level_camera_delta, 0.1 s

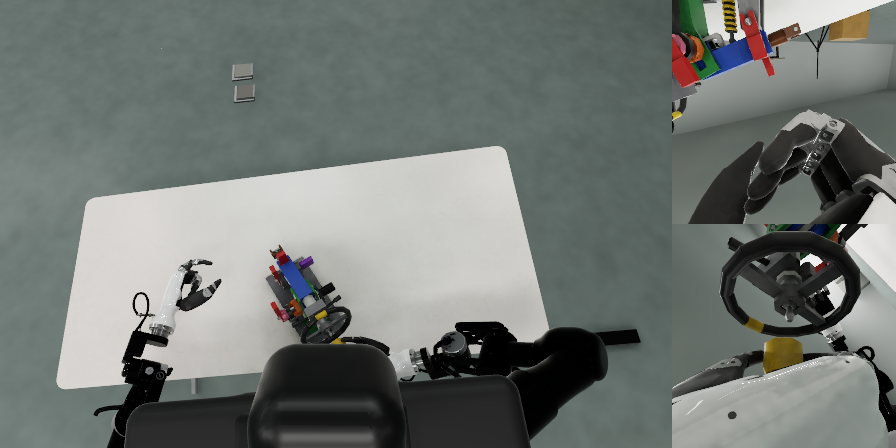R -11 1032 174, -83 -15 54, -48 68 -55, 30, tips -36 119 222, -30 166 204, -40 120 159, -60 125 150, -80 130 142. L -299 1015 340, 85 1 53, -53 -4 85, 42, tips 36 116 225, 30 173 207, 41 123 159, 61 128 151, 82 135 145. Camera 1224, -1 91 41, 100 2 0

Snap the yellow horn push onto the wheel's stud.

R499503500500500500470t500500500m500500500l500500500 L500500500500500500502t500500500i500500500
